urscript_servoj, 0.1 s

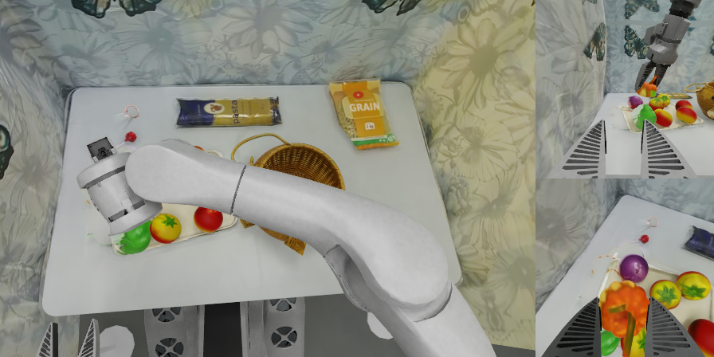R joints 0 -7 -88 -77 142 -43 -62, 539 177 135, 31 24 -92, 49 -87 -6, 78. L joints 168 23 -2 -135 -9 -29 17, 280 263 134, 98 0 -17, 0 -100 0, 61. Camera 297 -37 829, 35 -11 -93, -8 -99 9
servoj([0.0007, -0.1268, -1.5316, -1.3367, 2.4752, -0.7583, -1.0894]) # right
rq_move(90) # right
servoj([2.9335, 0.3958, -0.0356, -2.3604, -0.1615, -0.5126, 0.2907]) # left
rq_move(126) # left

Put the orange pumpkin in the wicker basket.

servoj([0.1162, -0.3656, -1.6145, -1.5896, 2.5845, -0.6622, -1.1016]) # right
rq_move(123) # right
rq_move(127) # left
